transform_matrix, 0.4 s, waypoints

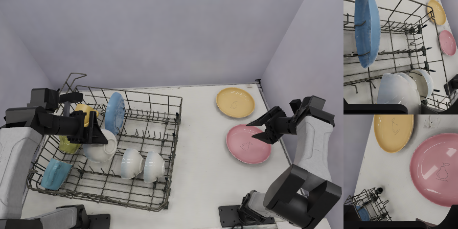R 259 -345 186, 55 35 -76, -61 -46 -65, 48. L 220 210 236, 31 -60 -74, -34 -80 50, 62. Camera -105 -21 844, 57 -3 -82, -6 -100 0
right matrix: 0.575 -0.610 0.546 0.259 -0.818 -0.455 0.352 -0.345 0.033 -0.648 -0.760 0.186; gripper: 0.048
left matrix: 0.888 -0.336 0.315 0.220 -0.091 -0.798 -0.595 0.210 0.451 0.500 -0.739 0.236; gripper: 0.062

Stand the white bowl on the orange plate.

right matrix: 0.806 -0.407 0.431 0.304 -0.588 -0.633 0.502 -0.287 0.069 -0.658 -0.750 0.209
left matrix: 0.702 -0.593 0.394 0.220 -0.470 -0.802 -0.369 0.212 0.535 0.074 -0.842 0.263; gripper: 0.022
